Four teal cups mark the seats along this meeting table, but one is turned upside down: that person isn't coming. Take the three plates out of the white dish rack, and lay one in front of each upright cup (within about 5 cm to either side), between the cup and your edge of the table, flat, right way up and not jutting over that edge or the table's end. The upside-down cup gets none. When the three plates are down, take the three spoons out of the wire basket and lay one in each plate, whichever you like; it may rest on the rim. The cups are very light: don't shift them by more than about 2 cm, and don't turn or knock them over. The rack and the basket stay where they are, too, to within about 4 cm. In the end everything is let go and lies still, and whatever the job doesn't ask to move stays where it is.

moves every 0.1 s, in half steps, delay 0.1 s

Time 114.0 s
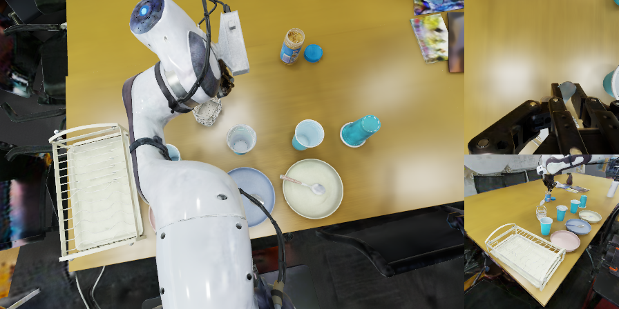C578 R498655335536591519518513402018e494585205

R498500505
R498500505
hold
hold
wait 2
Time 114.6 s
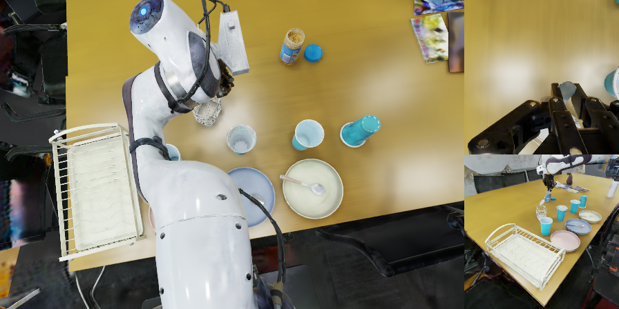C578 R498655335536591520518514403018e493585204

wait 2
R497482492
R494464483499498503490
R483462457496494506490
R474466431491490511490
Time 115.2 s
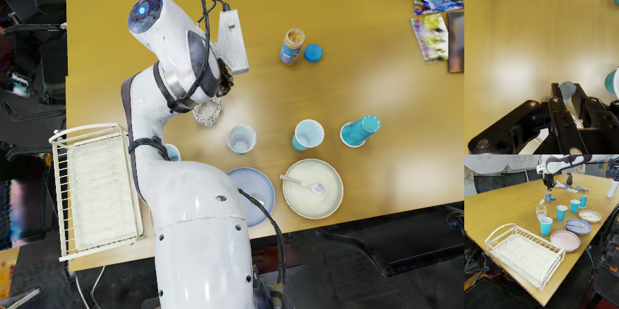C578 R497653335535591520517515403018e494583203

R464484409484484520490
R461498399479476526490
R464512396477470531490
R469520397475468532490
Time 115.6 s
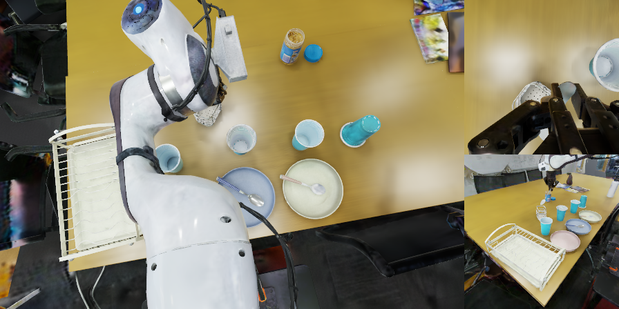C578 R491652323524596515522510403018e496575197

R469526398476466534490
R465528400478466533490
R463530405478464535490
R461530406478464535490
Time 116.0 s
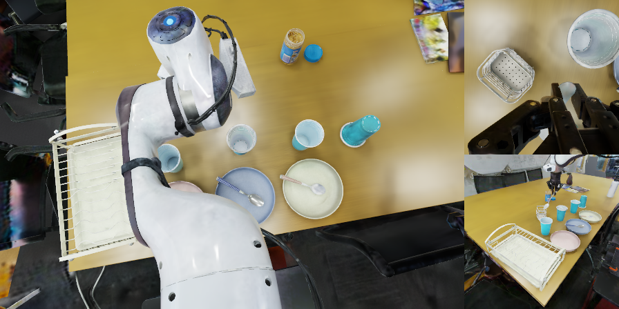C578 R487657310507600505533502406018e500569191

R462530409480464534490
R463532411480464534490
R463534411478466535490
R463534411478466535490
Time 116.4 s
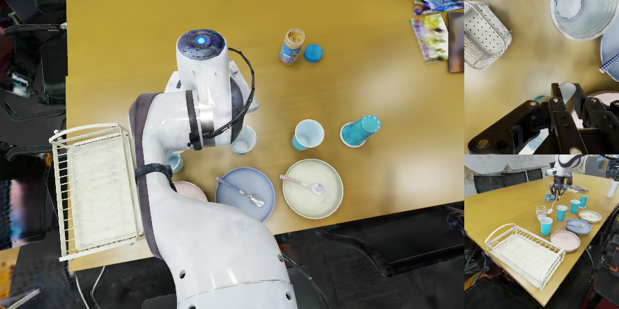C578 R481664298490599494545499411018e504566188

R463534411476464536490
R464534413477464538490
R463536418478466535490
R462538422482468534490
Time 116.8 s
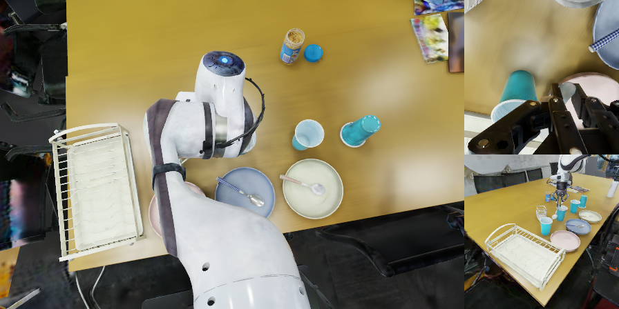C578 R477672286477595481557497418018e506566188

R462544426486474528490
R461548429491478522490
R461548431495484516490
R461550435499488511490
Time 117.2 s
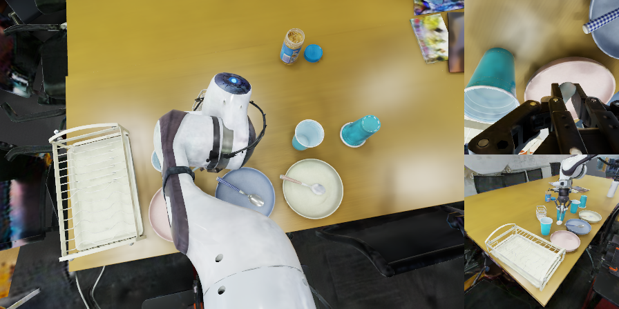C578 R473681275470591472563496423018e507566188

R463550437503490509490
R465546434504492507490
R469542435504492507490
R470540436504492507490
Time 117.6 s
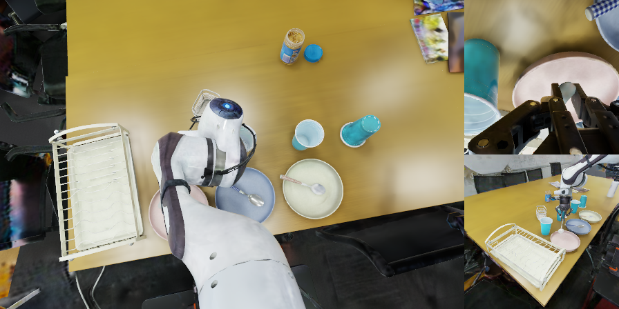C578 R468691265470590470564496423018e507565187

R472536444506492506490
R475534452506492506490
R476530462506492506490
R479526469506492506490
